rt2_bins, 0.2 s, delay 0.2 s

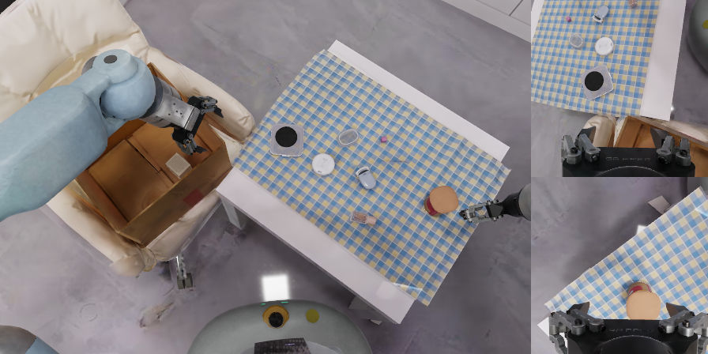R 324 -474 150, 17 2 -99, -18 98 -1, 103. L 529 92 224, 9 -36 -93, -81 52 -28, 76. Camera 171 18 1075, 28 -3 -96, -10 -99 0

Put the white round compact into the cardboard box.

0 128 128 128 128 128 128 0 125 106 122 120 129 137 61
